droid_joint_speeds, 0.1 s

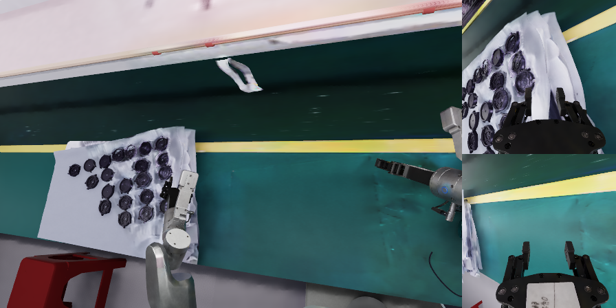R joints 30 41 -29 -128 143 27 -76, 390 -47 191, 43 57 -71, 2 -79 -62, 46. L joints 39 30 -41 -133 13 48 -28, 335 525 152, 74 44 -51, -3 -73 -68, 32. Camera 157 -7 945, 30 40 -87, 14 -91 -38

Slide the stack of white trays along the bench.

[0.28, 0.29, -0.35, -0.01, 0.09, -0.26, 0.29, 0.35, 0.08, -0.05, -0.03, -0.02, 0.01, -0.07, 0.01, 0.54]
